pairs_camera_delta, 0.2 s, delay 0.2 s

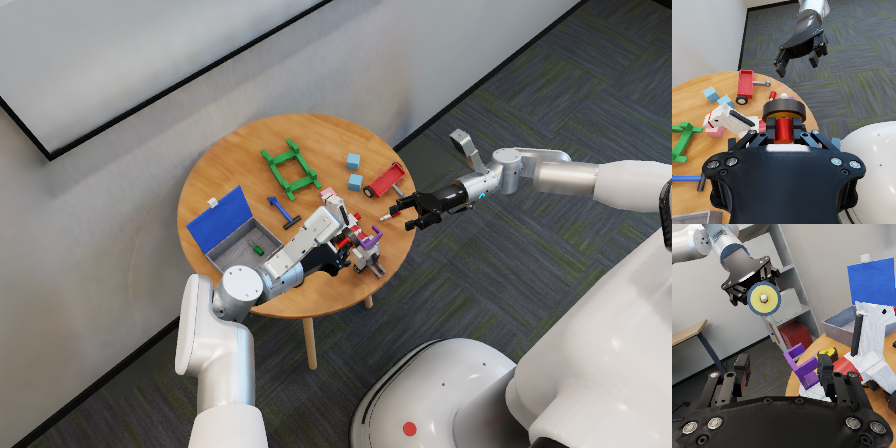R 139 -15 904, -90 37 -24, -41 -51 75, 54. L 11 36 825, 63 -27 73, 63 73 -26, 16. Camera 932, 0 -50 -86

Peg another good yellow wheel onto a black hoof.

R: position x=-25 y=+1 z=+17 rotation rx=+33.1 ry=-16.7 rz=-7.1 grip=+1 | L: position x=-26 y=+68 z=+73 rotation rx=-6.0 ry=+1.7 rz=-3.1 grip=-16
